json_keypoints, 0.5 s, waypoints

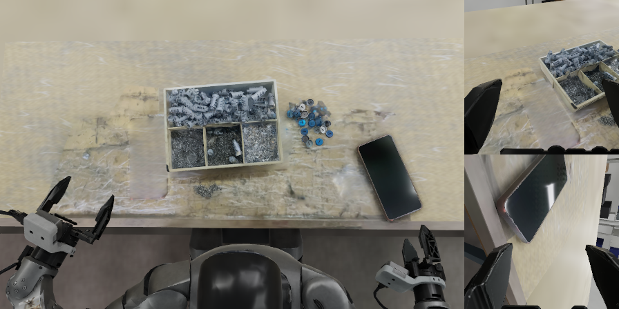R 77 -350 88, 85 -8 -52, 51 -13 85, 62. L 164 277 227, 88 -37 -29, -38 -93 3, 82. Camera 151 4 860, 13 3 -99, 1 -100 -3
{"right": {"points": [-24.7, -340.3, 150.1, 56.5, -345.1, 52.8, 98.1, -355.6, 122.4]}, "left": {"points": [58.3, 321.5, 262.3, 145.0, 230.2, 228.5, 183.5, 324.4, 225.8]}}

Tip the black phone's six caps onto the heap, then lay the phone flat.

{"right": {"points": [-28.7, -340.6, 174.8, 50.0, -346.0, 71.0, 99.5, -358.5, 159.1]}, "left": {"points": [58.3, 321.4, 262.3, 144.9, 230.0, 228.5, 183.5, 324.2, 225.9]}}
